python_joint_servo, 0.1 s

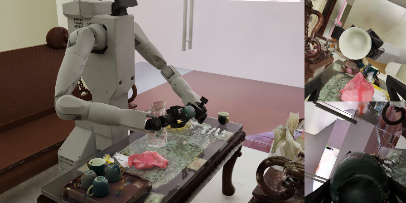R joints -24 -46 46 90 -103 -29 31, 592 -76 251, 33 94 3, 40 -11 -91, 70. L joints 25 37 -51 -76 74 -7 60, 570 53 204, 20 -94 28, -90 -7 42, 89. Camera 1363 -1508 912, -53 77 -34, 82 57 0
right.servo_j([-0.411, -0.797, 0.795, 1.576, -1.802, -0.499, 0.542])
right.gripper.move(0.070)
left.servo_j([0.437, 0.651, -0.894, -1.334, 1.284, -0.125, 1.049])
left.gripper.move(0.089)

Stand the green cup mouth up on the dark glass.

right.servo_j([-0.413, -0.759, 0.801, 1.558, -1.793, -0.480, 0.586])
right.gripper.move(0.028)
left.servo_j([0.431, 0.627, -0.889, -1.323, 1.301, -0.149, 1.059])
left.gripper.move(0.090)
